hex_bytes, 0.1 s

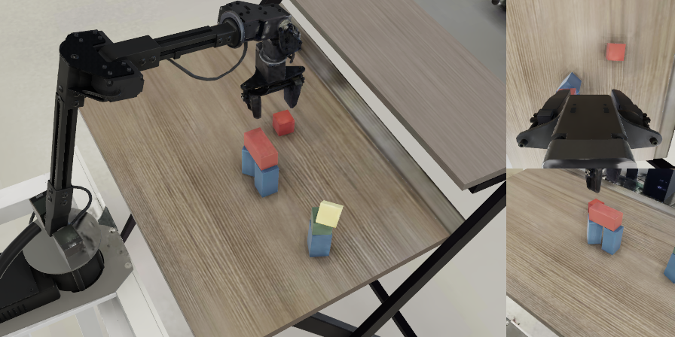R 35 746 761, 0 100 0, 91 0 41, 49. Camera 870, 0 76 64, 100 -1 0

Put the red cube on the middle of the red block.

8648628218037FD7F7000
